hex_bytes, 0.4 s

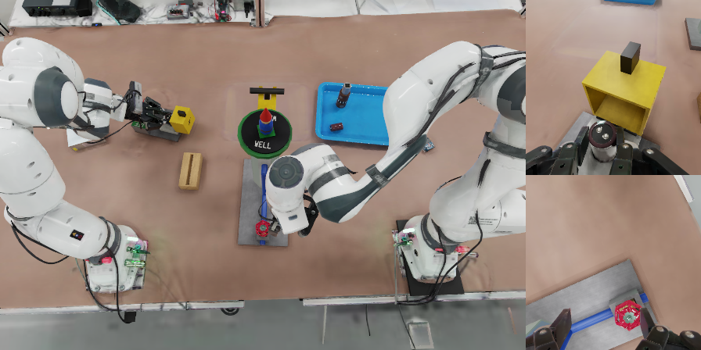R 40 947 235, 0 100 -1, -42 -1 -91, 72. L -379 1061 652, 76 64 15, 19 0 -98, 29. Camera 1120, -2 93 37, 100 2 0

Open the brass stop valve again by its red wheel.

7F97FC8037EF7F38012298007FE805800800800FF6
